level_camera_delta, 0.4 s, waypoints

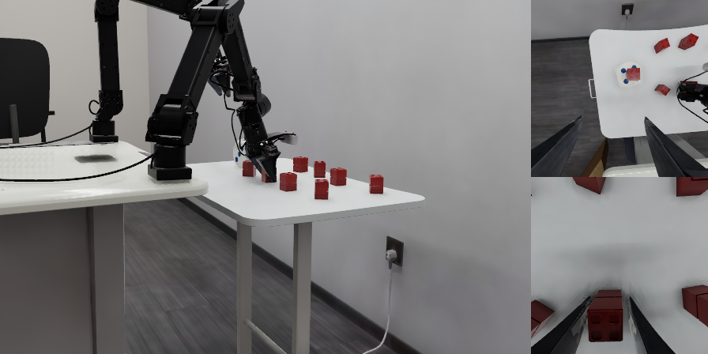R 10 273 1517, 31 94 11, 36 -1 -93, 46. L -124 66 1760, 30 95 11, 35 0 -94, 82. Camera 290, 0 18 98, 100 -1 0

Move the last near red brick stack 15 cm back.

R494481497500500500538 L500500500500500500501
